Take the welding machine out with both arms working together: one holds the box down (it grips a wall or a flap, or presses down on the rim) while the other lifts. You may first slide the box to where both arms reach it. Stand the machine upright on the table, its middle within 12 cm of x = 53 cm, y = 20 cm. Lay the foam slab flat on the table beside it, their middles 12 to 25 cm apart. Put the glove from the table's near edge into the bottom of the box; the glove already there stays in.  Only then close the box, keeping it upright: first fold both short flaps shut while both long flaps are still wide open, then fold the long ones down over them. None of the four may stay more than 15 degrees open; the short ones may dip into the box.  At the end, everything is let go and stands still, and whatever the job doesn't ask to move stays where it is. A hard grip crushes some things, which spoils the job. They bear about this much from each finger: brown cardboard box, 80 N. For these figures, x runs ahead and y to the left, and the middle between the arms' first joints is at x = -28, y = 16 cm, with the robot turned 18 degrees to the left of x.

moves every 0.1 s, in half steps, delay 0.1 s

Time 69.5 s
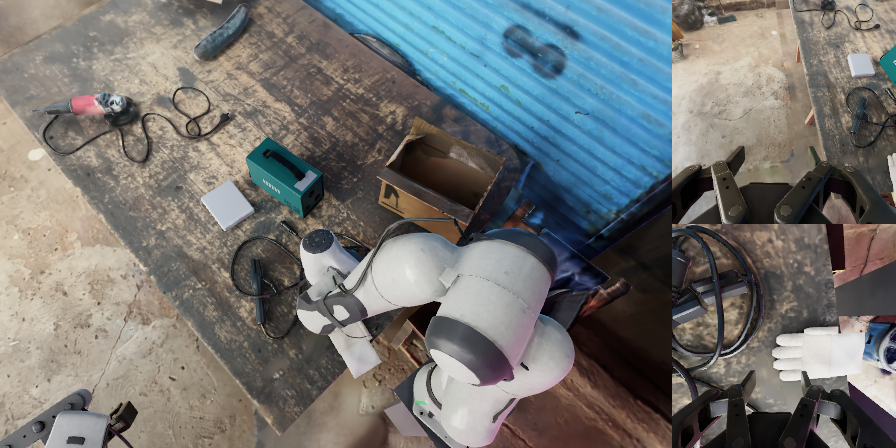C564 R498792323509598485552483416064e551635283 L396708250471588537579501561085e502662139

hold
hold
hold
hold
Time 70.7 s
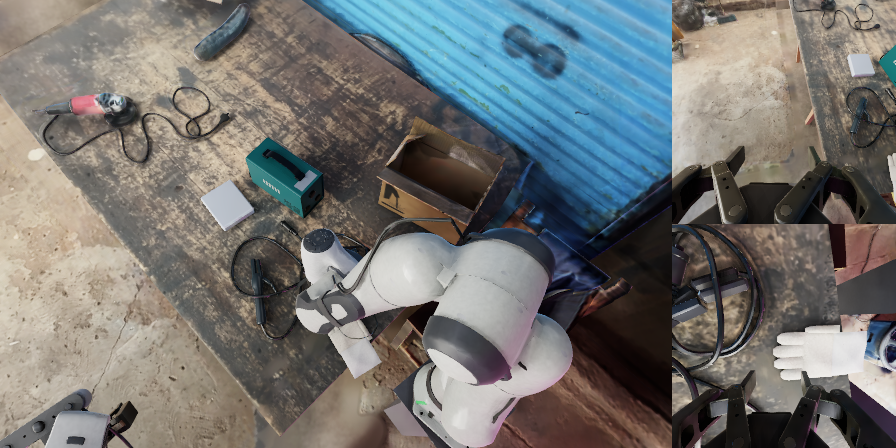C564 R497793323508599485552483416061e550636284 L396708250471588537579501561085e502662139

R519570493
R515558492
R509544492
R504528493
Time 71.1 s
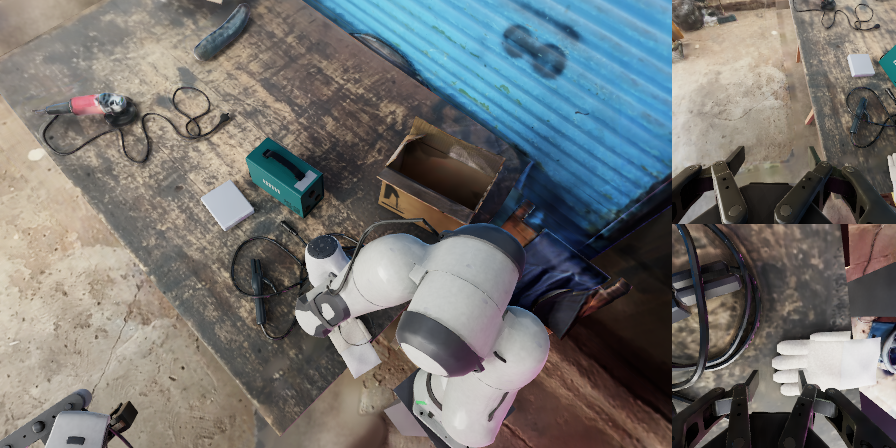C564 R499801323508598485552483416056e542639286 L396708250471588537579501561085e502662139

R500520494
R499512496501500498486
R499508497500500500486
R499506497500500500472
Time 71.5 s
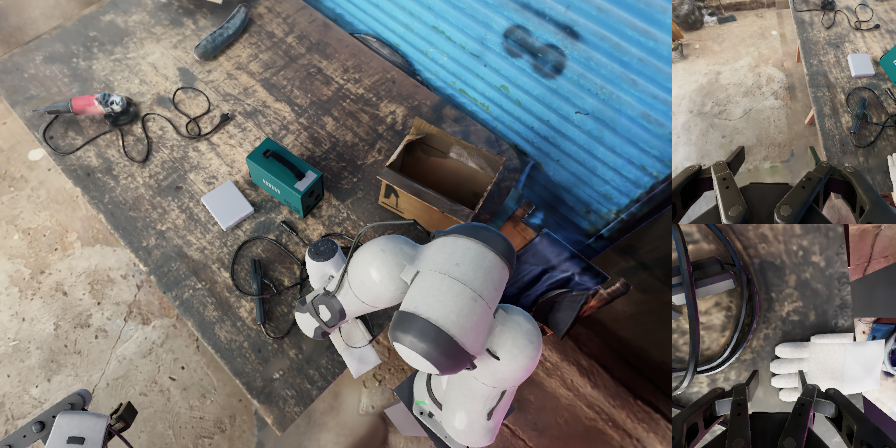C564 R500803323509598485552483416050e540640287 L396708250471588537579501561085e502662139

R499506497500500500484
R499506497501500498472
R499504497501500498485
R499504497501500498473
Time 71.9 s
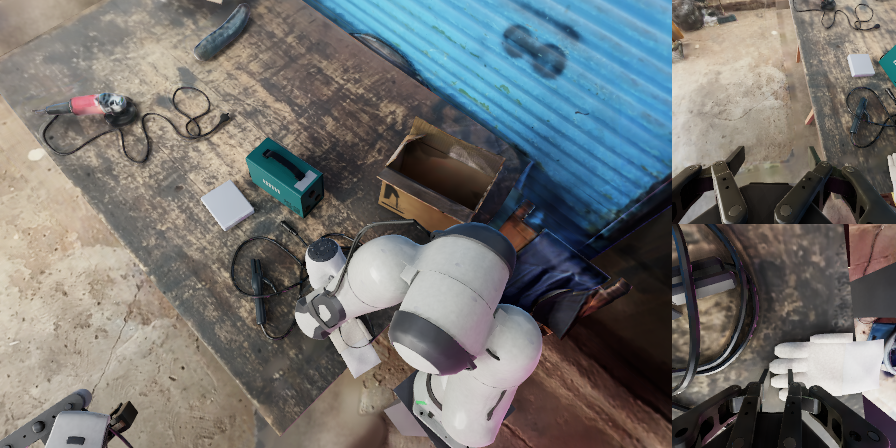C564 R499803323509598485552483416022e540640287 L396708250471588537579501561085e502662139

R499504497501500498485
R501506498501500498486
R503506499501502498491
R504504501501502498491
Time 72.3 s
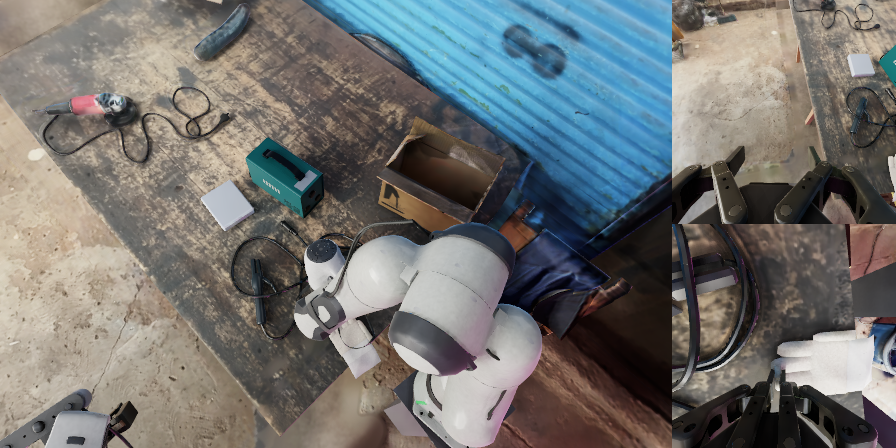C564 R499803322509598485553483417010e540640287 L396708250471588537579501561085e502662139

R503504503501502498491
R503504503
R503504503
R503504503
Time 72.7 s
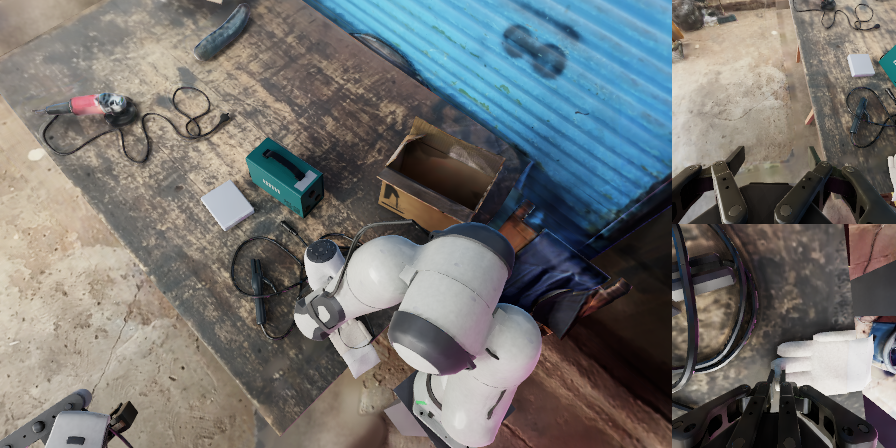C564 R499803322509598485552483416010e540640287 L396708250471588537579501561085e502662139

R503502503
R503502503
R503502503
R504496501
